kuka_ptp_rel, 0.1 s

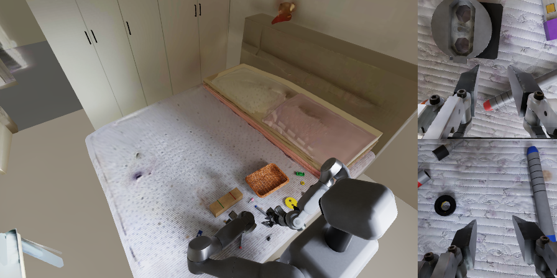R joints -2 41 -92 120 97 10 60, 320 -136 55, 48 9 -87, 18 -98 0, 41. L joints -11 -59 84 -105 -143 -7 -67, 366 101 69, 17 7 -98, 20 -98 -3, 31. Camera 41 520 1495, 56 -40 -73, -58 -81 0

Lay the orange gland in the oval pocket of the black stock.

R: GRIP(42.5)
L: PTP_REL {A1 -0.64, A2 1.96, A3 0.98, A4 -1.57, A5 0.63, A6 2.37, A7 0.93}
L: GRIP(31.2)
